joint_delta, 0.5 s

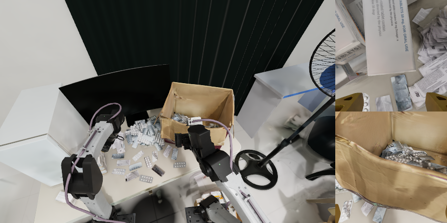R joints 23 51 66 -47 18 13, 270 -168 324, 85 4 -52, 3 -100 -3, 94. L joints -7 103 91 -75 -34 -82, 353 280 177, 11 55 -83, 97 -23 -3, 53. Camera -94 -46 875, 68 -4 -73, -9 -100 -2

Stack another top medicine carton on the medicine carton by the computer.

L537525475537500492501
